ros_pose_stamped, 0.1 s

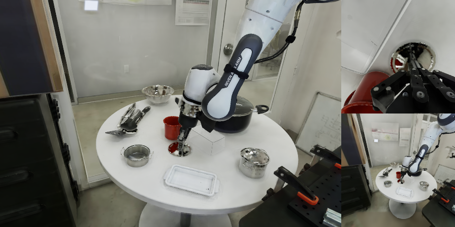R 582 124 20, 14 10 -99, -59 80 0, 2. Camera 38 552 519, 74 -50 -45, -56 -83 2
pose: {position: {x: 0.5821, y: 0.1239, z: 0.0196}, orientation: {x: -0.311, y: 0.946, z: 0.029, w: 0.081}}
gripper: {position: 0.0021}

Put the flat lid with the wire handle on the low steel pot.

pose: {position: {x: 0.5722, y: 0.1339, z: 0.0541}, orientation: {x: -0.313, y: 0.946, z: 0.029, w: 0.080}}
gripper: {position: 0.0006}
